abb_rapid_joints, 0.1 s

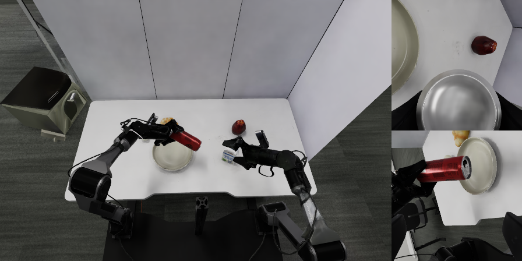R joints 8 49 -44 49 57 23, 192 -140 293, 45 70 -55, -26 -49 -83, 92. L joints -19 85 -57 -55 40 -11, 322 75 212, 34 -68 -65, 33 -57 76, 57. Camera -200 16 1060, 54 -2 -84, -2 -100 2
T_ROB_R: MoveAbsJ [8.1,49.1,-43.9,48.8,57.1,23.2], vmax, fine, tool0;
T_ROB_R: g_MoveTo 92.0;
T_ROB_L: MoveAbsJ [-18.8,84.7,-57.0,-54.7,39.6,-11.4], vmax, fine, tool0;
T_ROB_L: g_MoveTo 56.6;

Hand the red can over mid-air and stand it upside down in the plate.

T_ROB_R: MoveAbsJ [8.0,45.3,-42.6,44.7,57.0,21.6], vmax, fine, tool0;
T_ROB_L: MoveAbsJ [-20.8,85.2,-57.8,-46.8,37.0,-6.9], vmax, fine, tool0;
T_ROB_L: g_MoveTo 53.2;
